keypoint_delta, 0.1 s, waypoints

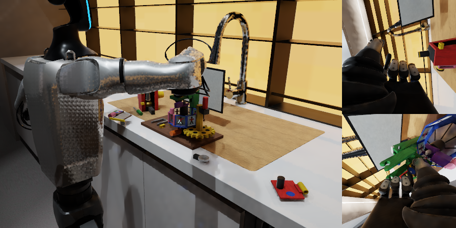R 27 230 887, 36 80 48, 67 13 -73, 27, tips -6 -76 142, -5 -118 143, 3 -82 91, 19 -84 92, 32 -91 85. L -166 173 1050, 92 -35 -17, 10 -21 97, 32, tips -4 80 139, -3 126 141, 6 89 85, 19 95 84, 32 100 78. Camera 378, 0 33 94, 100 0 0

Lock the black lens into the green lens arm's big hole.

R514499494487506490457498536t500500500i500500500 L500499501501500502499501494t500501500i500499500m500500500r500500500
